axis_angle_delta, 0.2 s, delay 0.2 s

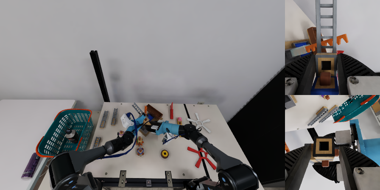R 296 -22 194, 37 84 -39, -71 53 47, 48. L 358 21 196, 87 -34 -36, 15 -51 84, 32. Camera -87 36 853, 70 -2 -71, 1 -100 3

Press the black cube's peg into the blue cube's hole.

right position: 0.1 0.0 0.1; rotation: -0.26 -0.76 -0.60 0.3; gripper: 4.3
left position: 0.0 0.0 0.0; rotation: 0.72 0.67 -0.19 0.1; gripper: 0.0
